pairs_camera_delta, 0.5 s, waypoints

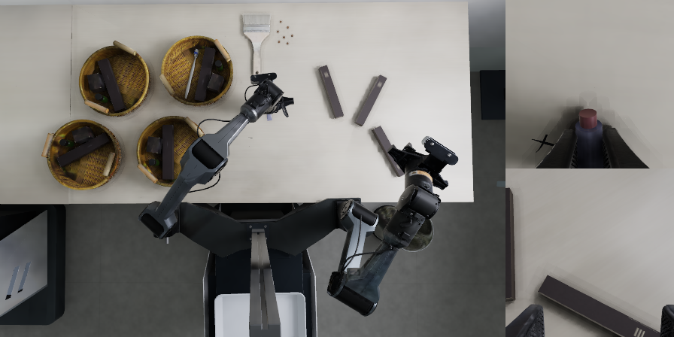R 438 -39 875, 38 -50 78, 82 57 -3, 56. L 53 -209 1142, 3 1 100, 99 -12 -3, 13. Camera 1146, -1 -4 -100

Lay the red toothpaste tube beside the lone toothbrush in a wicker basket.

R: position x=-14 y=-49 z=+19 rotation rx=-8.8 ry=-2.9 rz=-11.1 grip=+1 | L: position x=-12 y=-8 z=-63 rotation rx=+4.0 ry=+3.1 rz=+2.4 grip=-3
